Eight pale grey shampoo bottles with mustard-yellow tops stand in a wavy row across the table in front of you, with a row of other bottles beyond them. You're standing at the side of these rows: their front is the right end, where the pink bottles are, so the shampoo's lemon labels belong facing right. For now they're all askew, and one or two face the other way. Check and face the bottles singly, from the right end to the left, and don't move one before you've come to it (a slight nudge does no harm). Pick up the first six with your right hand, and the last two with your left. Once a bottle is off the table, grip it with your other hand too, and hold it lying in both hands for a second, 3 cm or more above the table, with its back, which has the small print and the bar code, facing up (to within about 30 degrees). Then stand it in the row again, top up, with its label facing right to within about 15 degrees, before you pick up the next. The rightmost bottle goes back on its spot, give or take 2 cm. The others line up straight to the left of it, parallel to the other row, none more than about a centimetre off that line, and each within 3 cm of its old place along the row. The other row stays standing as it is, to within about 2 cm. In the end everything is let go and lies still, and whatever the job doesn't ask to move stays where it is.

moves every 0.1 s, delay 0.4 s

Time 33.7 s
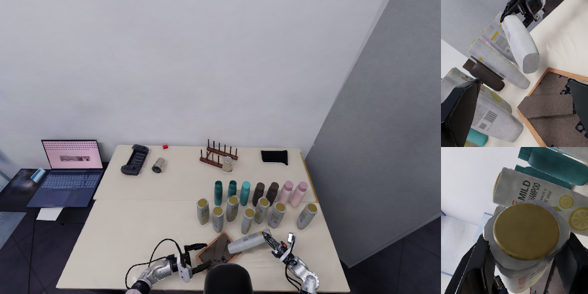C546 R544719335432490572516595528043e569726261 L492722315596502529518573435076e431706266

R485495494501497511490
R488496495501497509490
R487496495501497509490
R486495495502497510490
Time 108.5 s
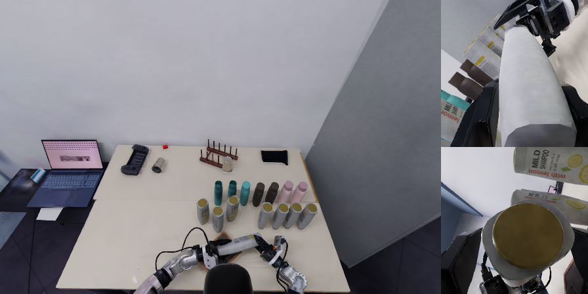C546 R535720332429475566491596526079e560730263 L516720323596501527516578440039e439714278

R499500503499506501500 L498504502558499517490
R500500502500504501500 L498501503539499511490
L498500504519498505490
L498499505505497500490
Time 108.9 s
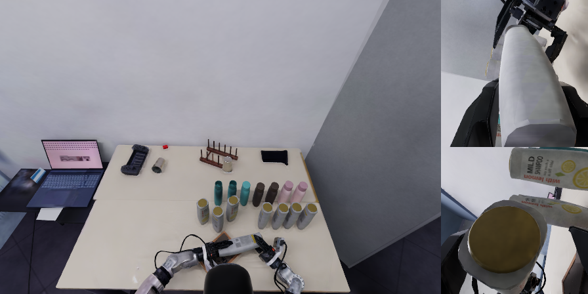C546 R535721333433474570490596526081e558730261 L516720322596502526500600493039e440714278

L499498504502497499490
L499499505501497499490
L499499505
L498499504
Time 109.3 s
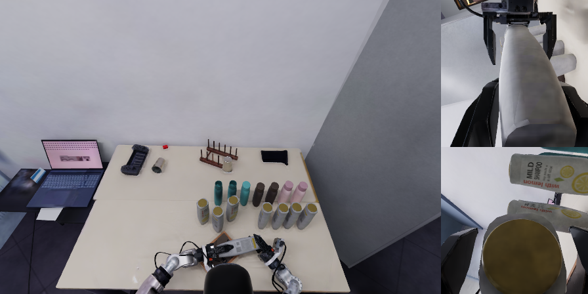C546 R535721334436473572490596527081e556731260 L516721322597504525490596526039e440715277

L499500502
hold
hold
hold
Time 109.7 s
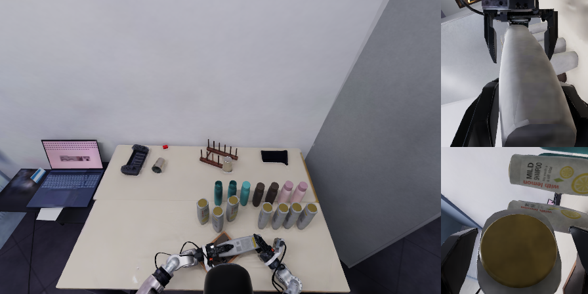C546 R535721334436474572491596527081e556731260 L516720322596503526490596527039e440715277

hold
R501498497500502500479
R503496495500504501479
R504495496500504501460
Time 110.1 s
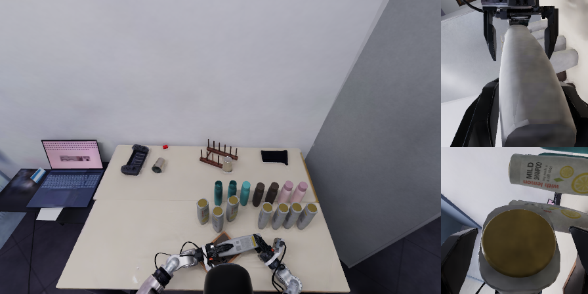C546 R535721334436474572491596527081e555731260 L516720323596503527490596526039e440715277

R503496499501502500460
R502498500500501500467
R501499501500501500479
R501499501500500500479
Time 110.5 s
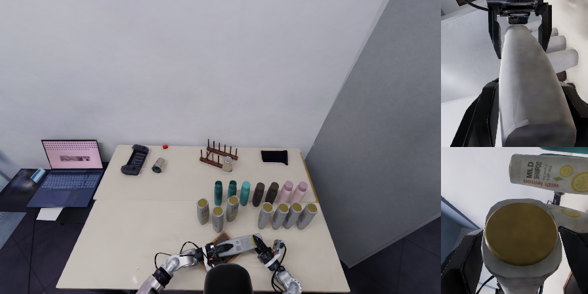C546 R535720332438473574491596527047e555731259 L516720323596503527490596526039e440715277

R501500501500500500479
hold
hold
hold
